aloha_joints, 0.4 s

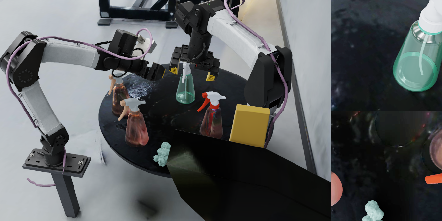R joints 45 87 99 -86 5 45, 221 -108 264, 26 13 -96, 1 -99 -14, 94. L joints -38 81 53 -3 -3 -6, 343 55 194, 71 -48 -52, -53 -85 6, 94. Camera -655 -185 838, 76 14 -64, 18 -98 0
[-0.660, 1.417, 0.926, -0.056, -0.059, -0.104, 1.00, 0.791, 1.524, 1.729, -1.498, 0.088, 0.780, 1.00]

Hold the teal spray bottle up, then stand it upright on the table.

[-0.681, 1.721, 0.785, 0.688, 0.040, -0.001, 1.00, 1.097, 1.607, 1.725, -1.545, 0.181, 1.149, 1.00]
